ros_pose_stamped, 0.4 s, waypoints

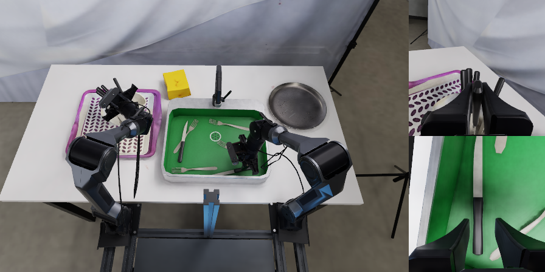R 194 -152 59, -13 15 -98, 97 21 -9, 31. L 421 344 209, 71 66 -25, 70 -66 27, 10. Camera -170 3 974, 47 -1 -88, -2 -100 0
right_pose: {position: {x: 0.1937, y: -0.1524, z: 0.0587}, orientation: {x: -0.628, y: -0.772, z: -0.019, w: 0.097}}
right_gripper: {position: 0.0311}
left_pose: {position: {x: 0.4212, y: 0.3443, z: 0.2091}, orientation: {x: -0.689, y: -0.388, z: -0.596, w: 0.141}}
left_gripper: {position: 0.0104}

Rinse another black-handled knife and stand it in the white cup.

right_pose: {position: {x: 0.1853, y: -0.1578, z: 0.0340}, orientation: {x: -0.629, y: -0.771, z: -0.020, w: 0.098}}
right_gripper: {position: 0.0316}
left_pose: {position: {x: 0.4212, y: 0.3442, z: 0.2094}, orientation: {x: -0.689, y: -0.388, z: -0.596, w: 0.141}}
left_gripper: {position: 0.0420}
